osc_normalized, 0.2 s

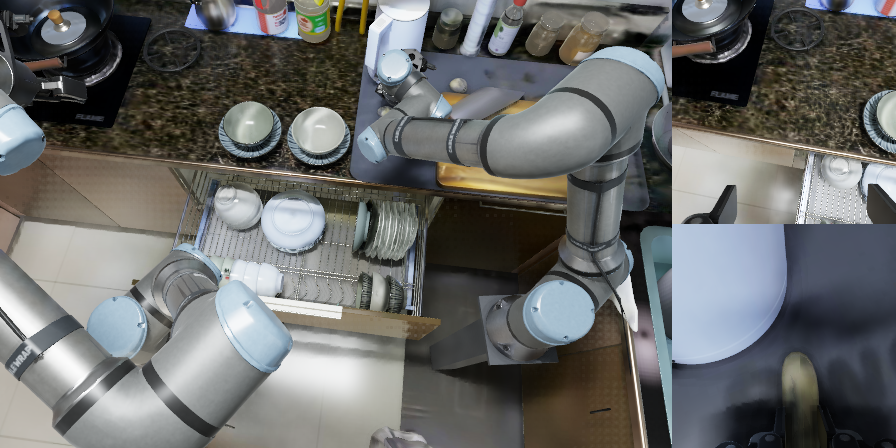R 637 -203 21, 36 -22 -91, -50 -86 0, 25. L 372 489 415, 47 2 -88, 2 -100 -1, 88. Camera -141 21 1050, 37 -2 -93, -4 -100 1

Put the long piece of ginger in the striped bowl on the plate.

[0.000, 0.000, 0.016, 0.000, 0.000, 0.000, 1.00, 0.000, 0.000, 0.000, 0.000, 0.000, 0.000, -1.00]
